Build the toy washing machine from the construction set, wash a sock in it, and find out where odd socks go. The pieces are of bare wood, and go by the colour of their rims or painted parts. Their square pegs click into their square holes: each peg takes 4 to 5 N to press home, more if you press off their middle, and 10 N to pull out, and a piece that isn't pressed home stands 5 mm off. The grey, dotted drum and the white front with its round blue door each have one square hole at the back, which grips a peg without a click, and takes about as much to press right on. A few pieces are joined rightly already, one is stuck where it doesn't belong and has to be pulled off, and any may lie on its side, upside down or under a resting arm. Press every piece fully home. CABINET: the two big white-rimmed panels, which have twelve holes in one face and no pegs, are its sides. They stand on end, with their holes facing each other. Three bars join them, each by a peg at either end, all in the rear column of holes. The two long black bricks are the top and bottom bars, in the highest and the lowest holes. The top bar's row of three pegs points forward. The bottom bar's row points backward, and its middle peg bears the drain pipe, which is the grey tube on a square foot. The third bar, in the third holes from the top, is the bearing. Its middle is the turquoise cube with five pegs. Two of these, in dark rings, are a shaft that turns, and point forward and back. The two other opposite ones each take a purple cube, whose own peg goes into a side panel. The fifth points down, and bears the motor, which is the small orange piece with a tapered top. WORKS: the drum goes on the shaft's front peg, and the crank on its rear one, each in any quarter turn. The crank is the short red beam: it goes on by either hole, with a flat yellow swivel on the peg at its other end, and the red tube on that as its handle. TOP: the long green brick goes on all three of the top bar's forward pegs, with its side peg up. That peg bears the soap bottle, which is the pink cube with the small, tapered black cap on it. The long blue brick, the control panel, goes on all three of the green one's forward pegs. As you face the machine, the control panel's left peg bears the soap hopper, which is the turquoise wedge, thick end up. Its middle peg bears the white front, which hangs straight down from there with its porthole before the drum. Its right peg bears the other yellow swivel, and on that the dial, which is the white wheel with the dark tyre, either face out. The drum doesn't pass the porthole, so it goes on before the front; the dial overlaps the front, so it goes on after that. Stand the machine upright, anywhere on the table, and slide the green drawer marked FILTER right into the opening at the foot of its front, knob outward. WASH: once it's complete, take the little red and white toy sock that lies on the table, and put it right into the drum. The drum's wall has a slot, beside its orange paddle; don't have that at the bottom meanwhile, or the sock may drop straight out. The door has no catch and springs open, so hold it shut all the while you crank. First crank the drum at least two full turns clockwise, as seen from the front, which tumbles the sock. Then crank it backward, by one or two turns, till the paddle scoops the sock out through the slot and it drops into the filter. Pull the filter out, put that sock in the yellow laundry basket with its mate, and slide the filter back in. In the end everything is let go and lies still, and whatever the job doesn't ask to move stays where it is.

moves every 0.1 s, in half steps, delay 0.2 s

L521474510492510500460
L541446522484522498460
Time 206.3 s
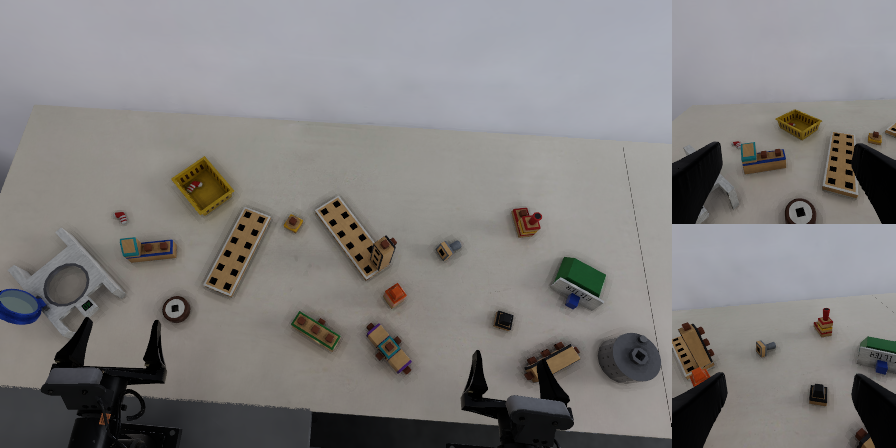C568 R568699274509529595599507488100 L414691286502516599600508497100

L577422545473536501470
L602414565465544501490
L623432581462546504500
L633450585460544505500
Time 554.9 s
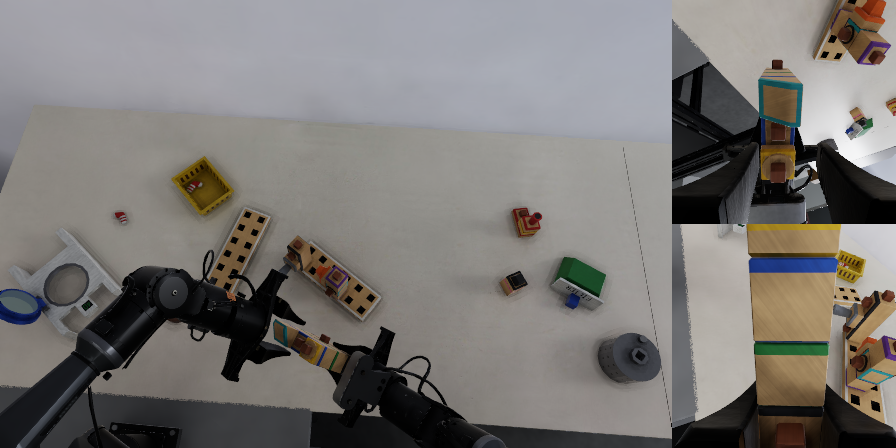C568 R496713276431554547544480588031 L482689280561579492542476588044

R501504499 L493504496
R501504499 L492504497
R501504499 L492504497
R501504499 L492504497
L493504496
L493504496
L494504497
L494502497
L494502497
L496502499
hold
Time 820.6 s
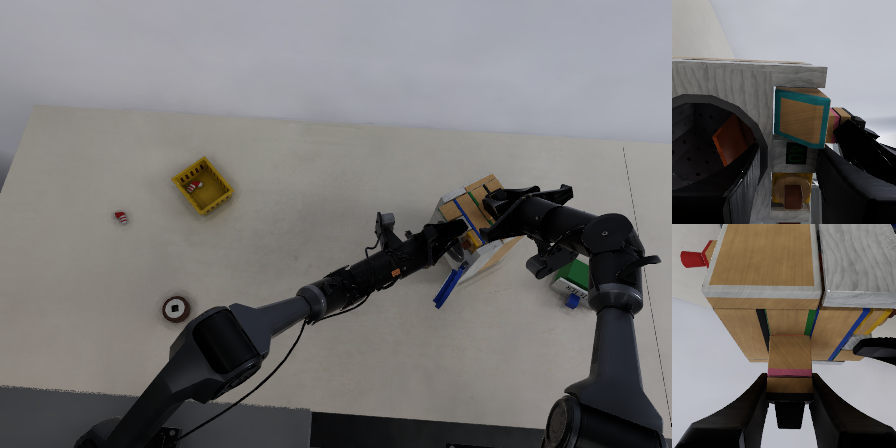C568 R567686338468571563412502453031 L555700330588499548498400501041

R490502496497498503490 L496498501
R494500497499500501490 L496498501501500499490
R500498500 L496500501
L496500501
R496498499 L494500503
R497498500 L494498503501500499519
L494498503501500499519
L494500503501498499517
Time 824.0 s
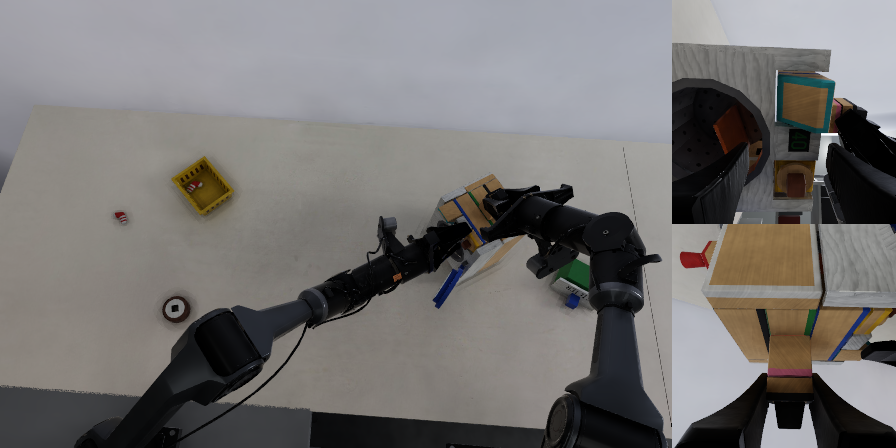C568 R567686338467571562412501453031 L556700328589498547498400500059

L509488483501506499500
L507488485
L506486489
L503486492
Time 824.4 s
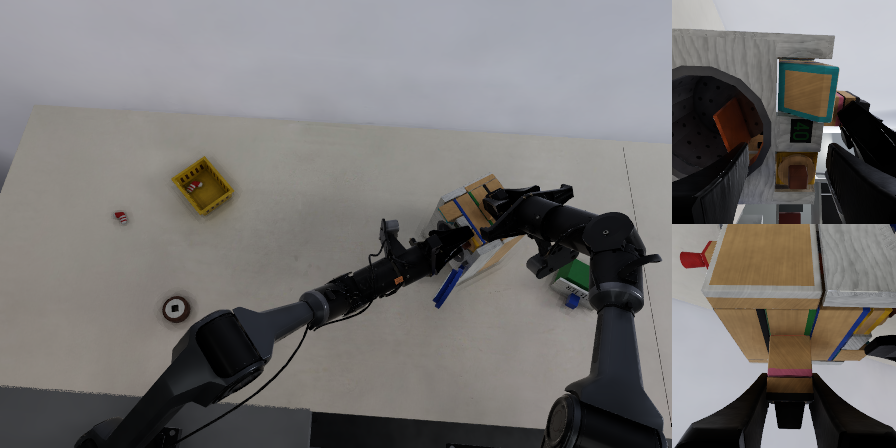C568 R567686338467571562412501453031 L557701326589498545498400500059

L502486493
L503486494
L503486494
L503484494
L503484494
L503484494
L506484489
L507482485501504496500
L507484482503504497500
L510482476503506497500
L513480473503506497500
L513478473504506496500
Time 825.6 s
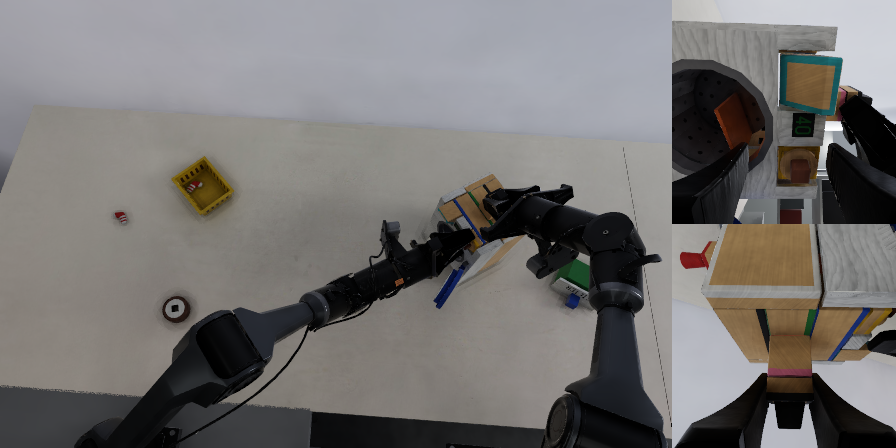C568 R567686338467571562412501453031 L557701325590499544499400500060

L513476476503506494500
L512476478503506494500
L512476478503506494500
L512476478503506494500
L512476478503506494500
L512476478503506494500
L510478479504506496500
L512478480504506496500
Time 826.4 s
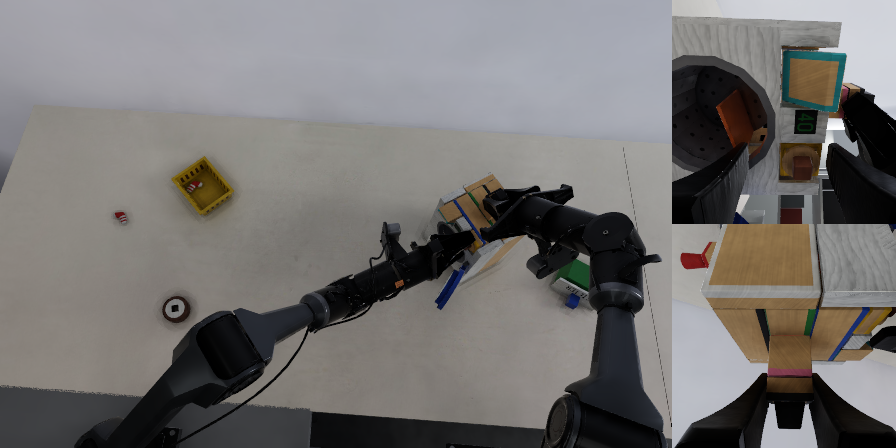C568 R567686338467571562412501453031 L557701324590499544499400500060

L510478482503504497500
L510478485501504496500
L510480485503504497500
L506484492
L503488497500502497500
L500492500500500497500
L499492501
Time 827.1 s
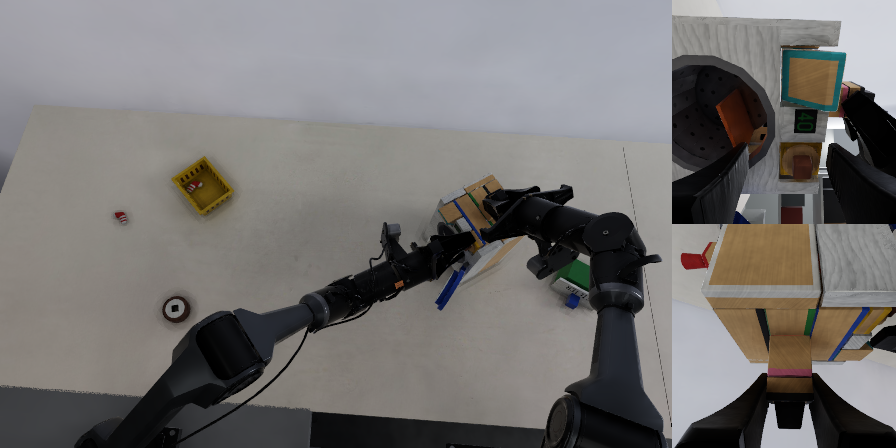C568 R567686338467571562412501452031 L557701324590499543499400499060

L497496503500500500500
L496500507500498500500
L493504510499498501500
L491506511497496503500
L491506511
L493506513
L493506513
L493506513
